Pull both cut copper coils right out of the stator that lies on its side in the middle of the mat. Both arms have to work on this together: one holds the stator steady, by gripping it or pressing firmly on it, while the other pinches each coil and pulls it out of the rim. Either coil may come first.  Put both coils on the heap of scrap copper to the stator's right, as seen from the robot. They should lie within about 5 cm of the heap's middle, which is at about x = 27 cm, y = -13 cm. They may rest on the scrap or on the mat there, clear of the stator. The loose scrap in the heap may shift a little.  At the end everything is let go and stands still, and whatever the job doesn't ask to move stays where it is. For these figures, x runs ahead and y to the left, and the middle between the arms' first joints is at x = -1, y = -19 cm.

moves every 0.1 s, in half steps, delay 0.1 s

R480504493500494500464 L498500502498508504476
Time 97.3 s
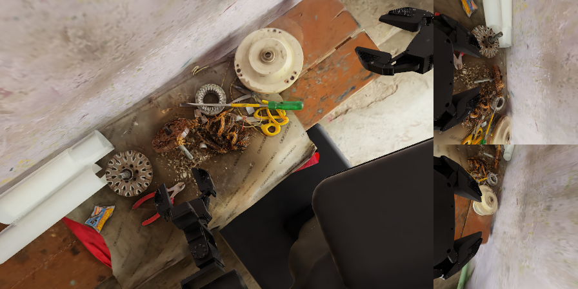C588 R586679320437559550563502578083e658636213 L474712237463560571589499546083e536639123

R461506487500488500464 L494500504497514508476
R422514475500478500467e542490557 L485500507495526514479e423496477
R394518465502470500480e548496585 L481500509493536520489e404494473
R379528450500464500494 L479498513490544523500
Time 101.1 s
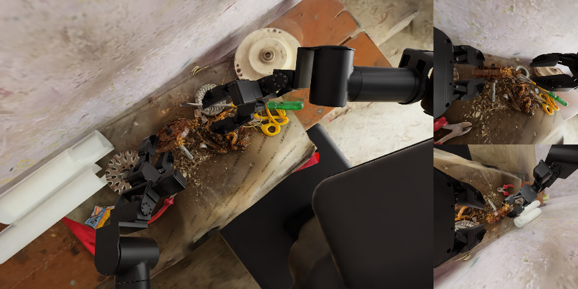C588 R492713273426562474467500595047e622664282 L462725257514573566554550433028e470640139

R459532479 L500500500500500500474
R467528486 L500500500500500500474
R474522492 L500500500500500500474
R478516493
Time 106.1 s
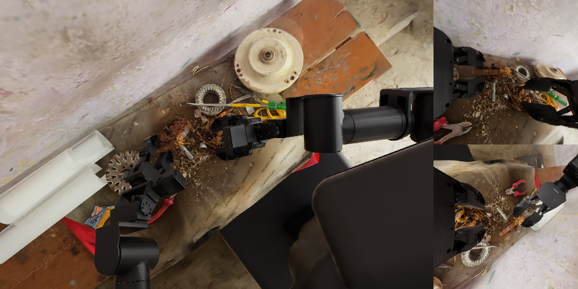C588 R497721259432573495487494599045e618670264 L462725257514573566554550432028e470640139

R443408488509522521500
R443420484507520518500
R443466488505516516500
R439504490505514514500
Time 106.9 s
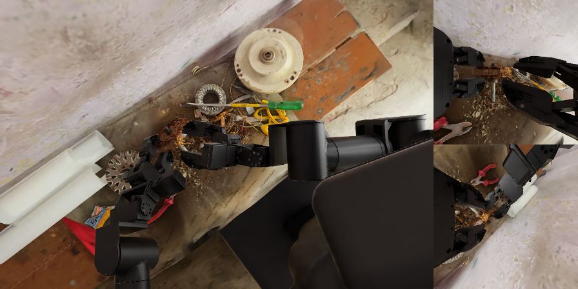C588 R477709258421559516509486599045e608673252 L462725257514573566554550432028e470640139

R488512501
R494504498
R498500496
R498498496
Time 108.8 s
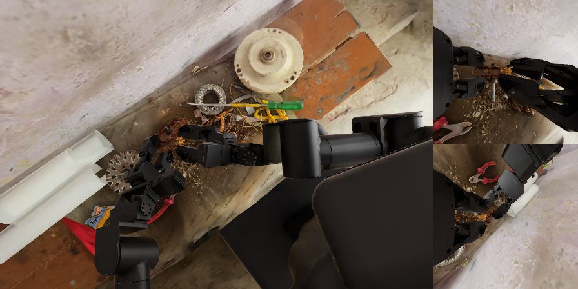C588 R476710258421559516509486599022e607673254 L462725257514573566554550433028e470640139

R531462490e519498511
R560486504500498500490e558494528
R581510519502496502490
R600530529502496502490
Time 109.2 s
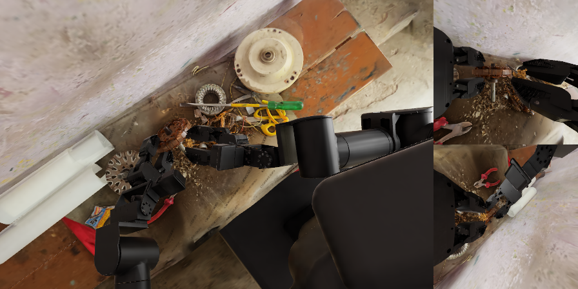C588 R487707259421559515508485599022e617671257 L462725257514573566554550433028e470640139

R604534527
R587552524500496500490
R565564516
R539580511500498498490
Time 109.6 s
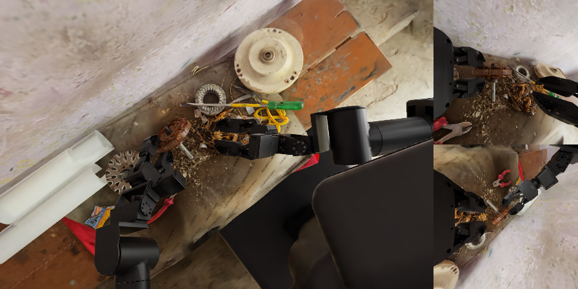C588 R504716263419557513505485599022e635665262 L462725257514573566554550433028e470640139

R518588505500496498490
R508574503
R506556502e495504490
R502536498
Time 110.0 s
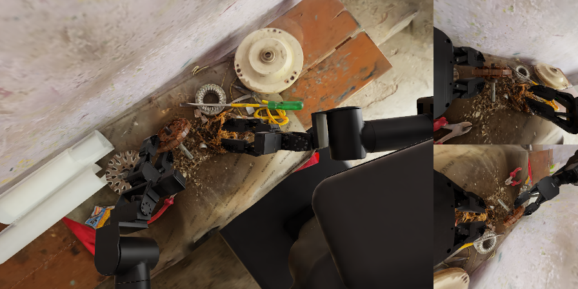C588 R506730263419558511503485599022e638664263 L462725257514573566554550433028e470640139

R502528500
R502516502
R500506500
hold
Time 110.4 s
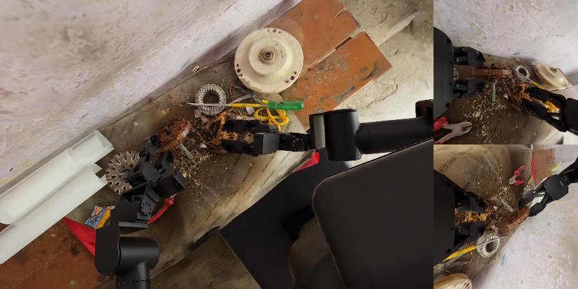C588 R506734263419558511503485599022e637665261 L462725257514573566554550433028e470640139

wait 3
R500498500500500502521 L500500500500500500532
R500498500500500502521 L500500500500500500532
R502502500500500500519 L500500500500500500529
R504502502500500498509 L500500500500500500513
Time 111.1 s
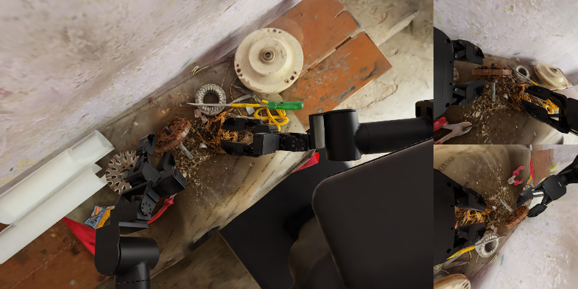C588 R505733263419557511504485599040e637665261 L462725257514573566554550432055e470640139

R502502502
hold
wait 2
R506486500 L499490492
R514472499 L497480484
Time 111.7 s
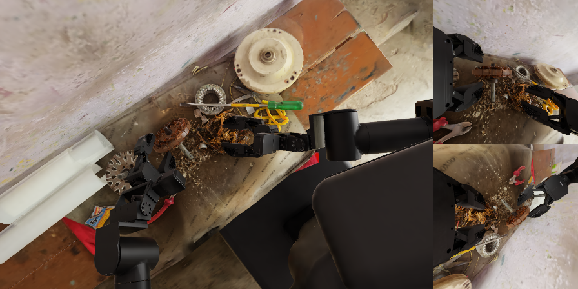C588 R506733263419558511503485599042e638664261 L462725256515573566554550432058e470639138

R526456498 L490468471
R534446498 L489460461
R544434499 L487452451
R552426500 L490446447
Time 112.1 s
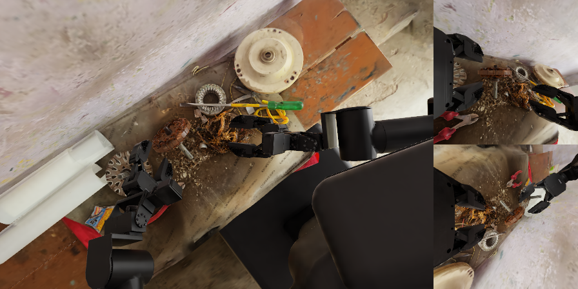C588 R513723263419558511503485599042e645660263 L460716249514573567554551433058e468629133

R544440499 L491456455
R532456500 L494468466
R516480501 L497486482
R506492500 L498496494
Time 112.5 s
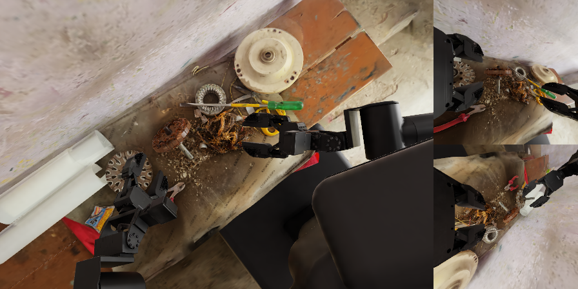C588 R520713263419558511503485599042e652654265 L459710243514573566554550433058e468621127

hold
hold
hold
hold
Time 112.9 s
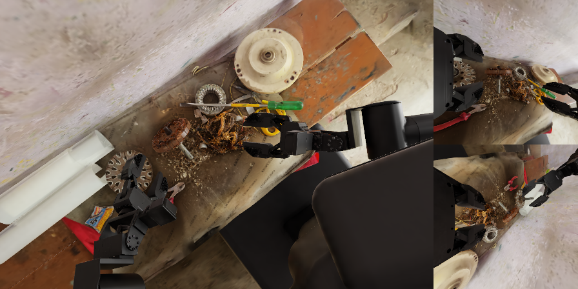C588 R520713263419558511503485599042e653654265 L459710242514574566554550433058e468621127

hold
hold
hold
hold
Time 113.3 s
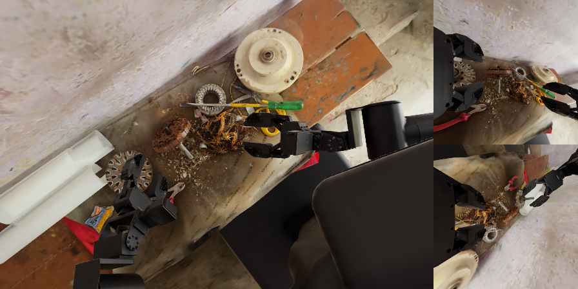C588 R520713263419558511503485599042e653654265 L459709242514573566554550433058e468621127

hold
hold
hold
hold
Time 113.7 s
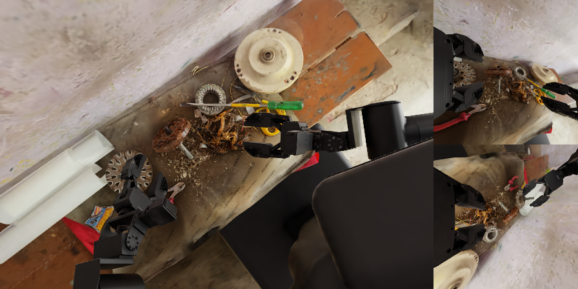C588 R520713263419558511503485599042e653654265 L459709242514573566554550433058e468621127

hold
hold
hold
hold
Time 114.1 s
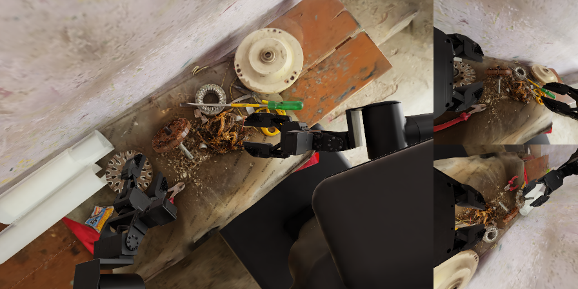C588 R520713263419558511503485599042e653654265 L459709242514573566554550433058e468621127

done
